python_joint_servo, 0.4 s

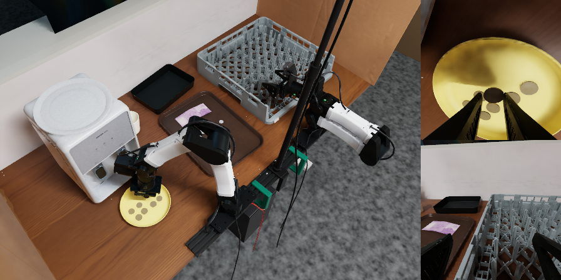R joints -1 1 1 -5 -8 1, 242 -233 188, 99 11 -8, 11 -99 -2, 93. L joints 34 100 56 -39 1 82, 259 434 40, 13 8 -99, -72 -68 -15, 25. Camera -302 672 1134, 42 -42 -80, -70 -71 1
right.servo_j([-0.013, 0.017, 0.016, -0.081, -0.138, 0.018])
right.gripper.move(0.093)
left.servo_j([0.602, 1.740, 0.974, -0.674, 0.019, 1.429])
left.gripper.move(0.025)

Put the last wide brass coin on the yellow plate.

left.servo_j([0.608, 1.795, 0.956, -0.617, 0.020, 1.437])
left.gripper.move(0.020)
